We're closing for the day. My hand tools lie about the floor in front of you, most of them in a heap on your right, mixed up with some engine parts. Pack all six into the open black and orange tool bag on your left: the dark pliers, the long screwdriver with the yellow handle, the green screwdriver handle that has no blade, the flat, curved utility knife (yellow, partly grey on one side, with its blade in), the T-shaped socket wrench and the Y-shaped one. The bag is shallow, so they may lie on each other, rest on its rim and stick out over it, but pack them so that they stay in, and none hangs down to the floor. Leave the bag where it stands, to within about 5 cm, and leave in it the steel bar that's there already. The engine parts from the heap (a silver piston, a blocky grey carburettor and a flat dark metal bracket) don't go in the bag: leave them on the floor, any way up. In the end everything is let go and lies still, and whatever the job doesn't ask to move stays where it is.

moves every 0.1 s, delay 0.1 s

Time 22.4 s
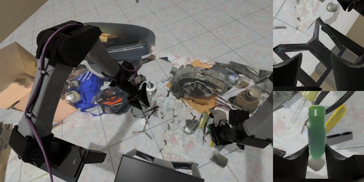C560 R578685273491596527598503520033 L492646307569564467566425494061

R456471518502512515490
R455477516501513516490
R466480514501511513490
R466478517501512513490
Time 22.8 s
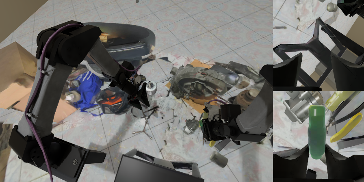C560 R565679276482594527598515513033 L492646307569564467566425494061

R463476520502512514490
R456474521501512515490
R464477518502510513490
R464476519502511513490
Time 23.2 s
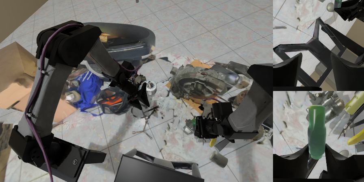C560 R554676278473592528596526505033 L492646307569564467566425494061

R462476520502512514490
R456474522501512516490
R464475520502510513490
R463474521502511514490
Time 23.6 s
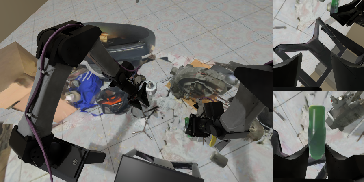C560 R543673279466589528593537496033 L492646307569564467566425494061

R460473523502512514490
R454472523501512516490
R463474519501510514490
R463473522501511514490
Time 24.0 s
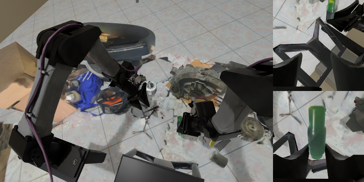C560 R532670281458586531587547488033 L492646307569564467566425494061

R460472525502511515490
R452471526502511517490
R460473524502509514490
R461474523501510514490
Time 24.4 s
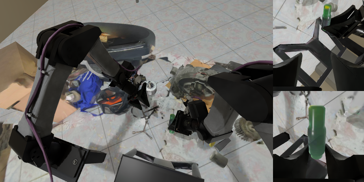C560 R520667284451580534580557481033 L492646307569564467566425494061

R463475521500511514490
R462476522501510514490
R467479519500509513490
R475483516500508510490
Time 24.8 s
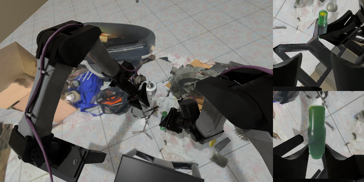C560 R510662288445574538571566475033 L492646307569564467566425494061

R480486513499507508490
R483488511500506507490
R484489512501505506490
R486491512501505505490
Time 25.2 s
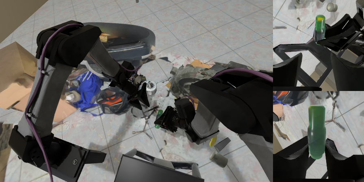C560 R504659289442570540565570471033 L492646307569564467566425494061

R488493511501505504490
R489493510501505504490
R490494509501505504490
R491496509501504503490
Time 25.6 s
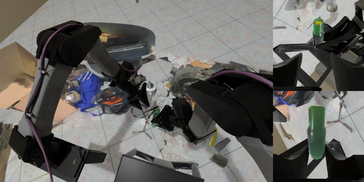C560 R500658290439568541561573470033 L492646307569564467566425494061

R494497509501503502490
R496497509501503501490
R498497508501503501490
R498497507501503501490
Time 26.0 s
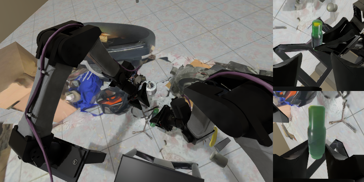C560 R499657291439567542559574469033 L492646307569564467566425494061

R498497507
R499498507
R499498507
R499498507
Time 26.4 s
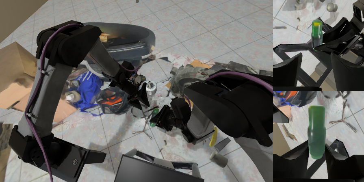C560 R499657291439567542559574468033 L492646307569564467566425494061

R499498507
R499497508
R499497507
R499498505
R499498504
R499498504
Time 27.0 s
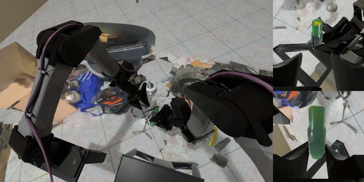C560 R499657292439567543558574467033 L492646307569564467566425494061

R499498504
R499498504
R499498504
R499498504
R499498503
R499498502
R499499502
R499499502
hold
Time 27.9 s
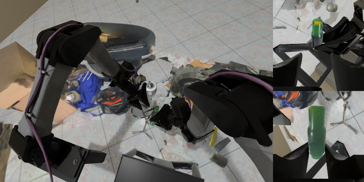C560 R499657292439566544558575468033 L492646307569564467566425494061

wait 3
L509507499500501500500
L517515498500502500500
L524521496
L523522494499502501500
L516516495
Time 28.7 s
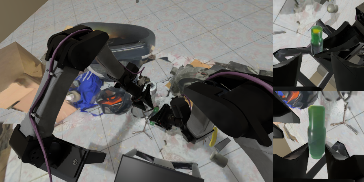C560 R498657292439566544558575468033 L497651306569564465565425491061

L513513497
L512511499
L511511499
L508510498
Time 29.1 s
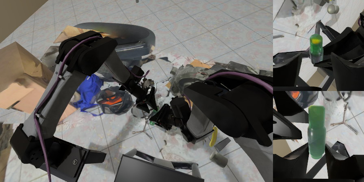C560 R498657292439566544558575468033 L502655304569563464565425491061

L506509499
L506509500
L507509499
L507509498
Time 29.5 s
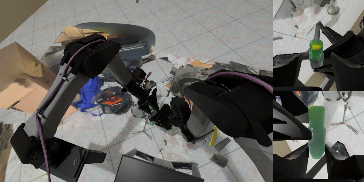C560 R498657292439566544558575468033 L504657303569563464565425492061

L507509498
L504507500
L502505502
L501504503501499501460
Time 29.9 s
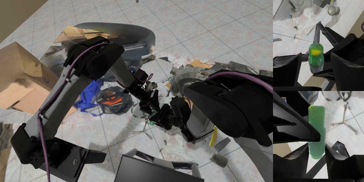C560 R498657292439566544558575468033 L506659302568564464566425492061

L501503503501499501460
L501503503501500501460
L501503502501499501473
L501504502501500501473
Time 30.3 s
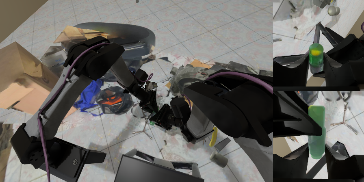C560 R498657293439566544558575468033 L506659302568564464566425492028

L500503502501500501473
L501503502
L501503502
L501503502
L501503502
L501503502
L501503502
L500503502
L500503502
L499503501
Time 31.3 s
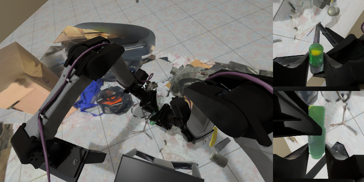C560 R499657293440567544558574468033 L506659302569563464565425491028

L499503501
L499503501
L499503501
L499503501
L499503501
L499503501
L499503501
L499502501
L499502501
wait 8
R499499499500499500528
R499499499500499500528
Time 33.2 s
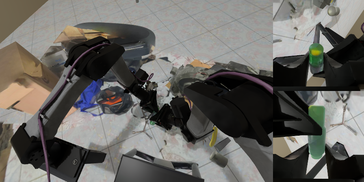C560 R499657293440567544558574467034 L506659302568564464565425492028

R499499500500499500524
R502501502 L502494498498500497490
R504502504501502497500 L504491497497501496490
R505502504501503497500 L503491497497501496490
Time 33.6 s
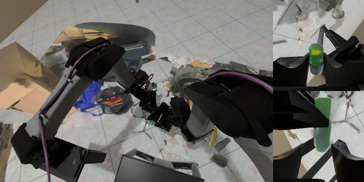C560 R497656292437565542557576468060 L505662303566568467569428490028

R505503505502503497500 L503491497497501496490
R505503505502503496500 L503491497497501496490
R505503504501503496500 L503491497498501496490
R513496499501503496500 L504491497497501496490
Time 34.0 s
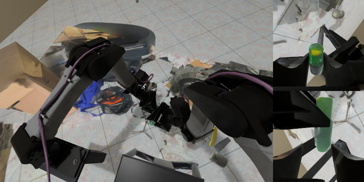C560 R497656292436565542557576469060 L505662303566567467569428490028

R521488493501503496500 L503492497498501496490
R533483488501504494500 L495484502498501497490
R539479490502504493500 L487477506498501497490
R534483500504504493500 L488477506499501496490
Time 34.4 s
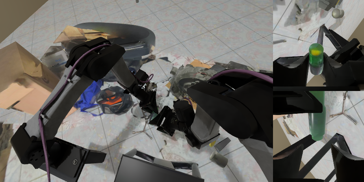C560 R501654285437567539558574466060 L504662302565567465569428491028

R537496501504504489500 L487474513504504495490
R541507498502503485500 L487471516509508494490
R550513495501504482500 L485469518512511494490
R541510500502504485500 L490474517512509494490
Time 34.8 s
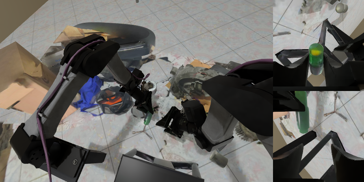C560 R510652282441571539562570465060 L498659303563568463570430490028

R542511501503504483500 L491479516513510495490
R546513500503504481500 L490483512513511496490
R554516498502505479500 L488484513513512497490
R548514498501505481500 L491484515512510496490
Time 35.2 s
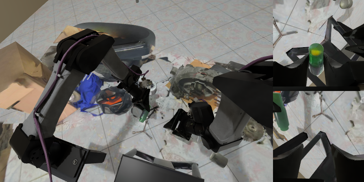C560 R519656281449577539569564465060 L493657305560571462568430477028

R548515497501504480500 L492483517513510496490
R551517496501504479500 L493483519515511496490
R557519493500504478500 L492482520516512496490
R551518491499504480500 L494483519514510496490
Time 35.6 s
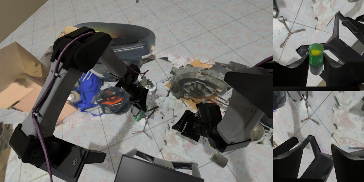C560 R530659280459582540575555464060 L489657307555574463565433464028

R552521486497503479479 L492484517513510497490
R554524482495503478479 L490485515513510498490
R560527478494504477488 L489484516514511498490
R552525478494504479500 L490483515512509497490
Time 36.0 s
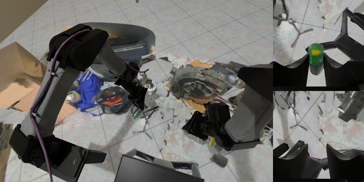C560 R541663281471586542581546462039 L486657310552578465560438450028

R552525476494503479500 L489484513511510498490
R554525475494503478500 L487486511511510499490
R560526474493504477500 L486486511513511499490
R552521477494503479500 L488485511511510498490
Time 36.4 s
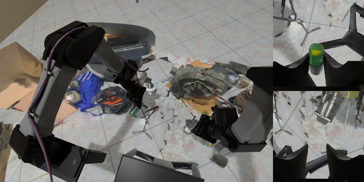C560 R553668277483590540585534460039 L483657312548582468555443439028

R551520478494503479500 L488485513512510498490
R552521478494503478500 L488485514512510498490
R558524476493503477500 L486485513513511499490
R550520478493503480500 L489486512511510499490
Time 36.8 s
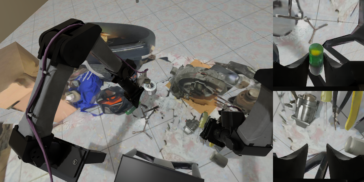C560 R564674274496592538588522457039 L478657314544585470549449429028

R546525483494502482500 L487486513513511499490
R542531488494502483500 L485486514514512499490
R539533487494502484500 L484486514514512499490
R533535488493503486500 L483486518517515499490
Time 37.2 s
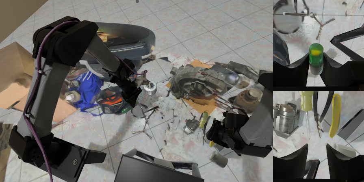C560 R574681274506593537589512456039 L474656315540588474541457420028

R528537492494502489500 L480486519519517499490
R522527490494503491500 L478486520520519500490
R519515484494503492500 L476487521521520500490
R516506481494503492500 L476487521522520500490
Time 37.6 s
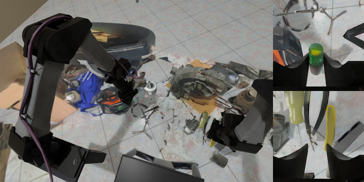C560 R578691277510592538590508457039 L468656318536591481528470409028

R515506479493503493500 L475487520521521501490
R515506479493503493500 L474487519521521502490
R515506479493503493500 L475487519521521502490
R514506479493504493500 L475490519521520502490
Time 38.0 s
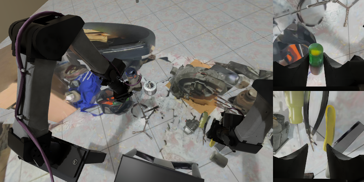C560 R578691277510592538590508457039 L460656323533594493509489401028

R514506479493504493500 L477492517519519502490
R514506480494504493500 L482493514515515502490
R514505480494504493500 L489495509510511501490
R514505480494504493500 L494497509507507500490
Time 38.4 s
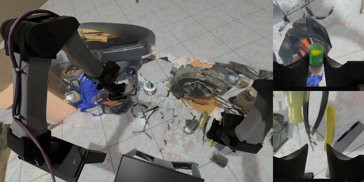C560 R578691277510592537590508457039 L454657326531595502493505400028

R514505480494504493500 L496499506505505500490
R514505480494504493500 L495503502503503500490
R514505480494504493500 L494506499
R515505481494504493500 L493509497
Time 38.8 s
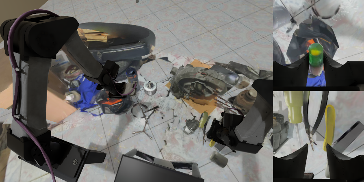C560 R579691277510592537590507457039 L454657329532595506488511401028

R513505484495503494500 L493510496500501501490
R510503488496502495500 L495506499
R508502490496501496500 L496502500
R507502491497501496500 L496500501
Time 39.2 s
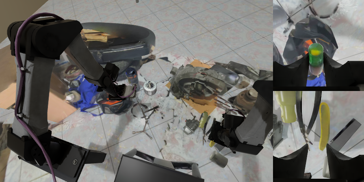C560 R580692275513593535589504455039 L453660328531595505487510401028

R507502491497501496500 L497499502
R507501492497502496500 L497499501
R507501492497502496500 L497499501
R506501492497501496500 L496499501
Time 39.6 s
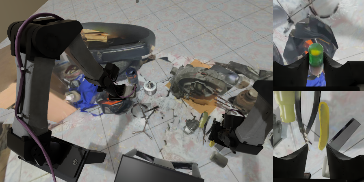C560 R581692275514593535589504455039 L453660328531595506487510401028

R506501492497501497500 L497499501
R506501492497501497500 L497499501
R506501492497501497500 L497499501
R506501493497501497500 L497499501
R505501493497501497500 L497499501
R506501493498501497500 L497499501
R506501494498501497500 L497499500
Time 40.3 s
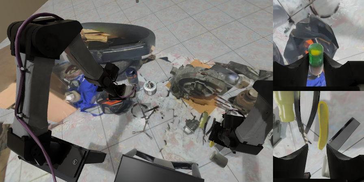C560 R581692274514593534589503455039 L453660328531595506487511401028

R506501493498501497500 L498500499
R506501493498501497500 L499500498
R506501493498501497500 L499500498
R506501493498501497500 L499500497
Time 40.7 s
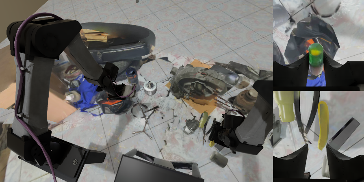C560 R581692274514593534589503455039 L453660329531595507487511402028

R506501493498501497500 L499500497
R505501494498501497500 L499500497
R503501494498501498500 L499500497
R502500496 L499500497
R501500496 L499500497
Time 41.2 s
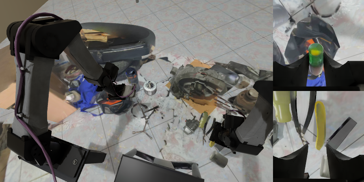C560 R582692274516593533589501455039 L453660329531595507487511402028

R500500496 L499500498
R500500496
R500500496
R500500496
R500500496
R500500496
R500500497
R500500498
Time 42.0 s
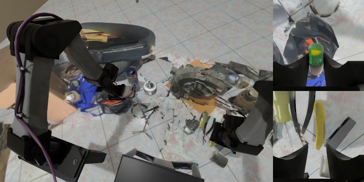C560 R582692273517593533589500454039 L453660328531595506487511402028

R500500498
R500500499
R502503500 L500510500
R505506502 L500521501
R506509504 L499534500
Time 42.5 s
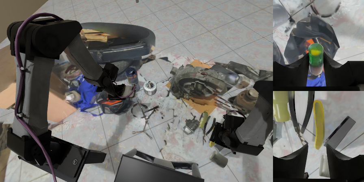C560 R583692272517593532589500454039 L453661329531595507487512402028

R507511507 L499541501
R506511513 L499538506
R504511513 L498535508
R502512511 L493526509
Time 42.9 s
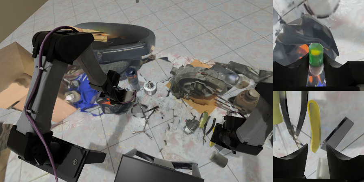C560 R585696272517594531589499454039 L451674327530595505487510401028

R502512510 L489520509
R502512509 L486514509
R502511510 L487513510
R501509510 L488512509502502498490
